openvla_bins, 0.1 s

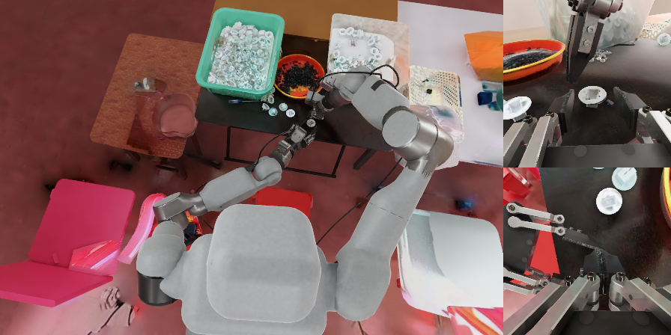R 218 -195 1234, -33 21 92, 35 -88 33, 4. L 233 -172 1259, 59 -62 52, 79 58 -20, 47. Camera 1139, 1 -34 -94

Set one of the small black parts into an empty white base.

131 129 128 129 123 115 0 128 127 128 128 129 128 13
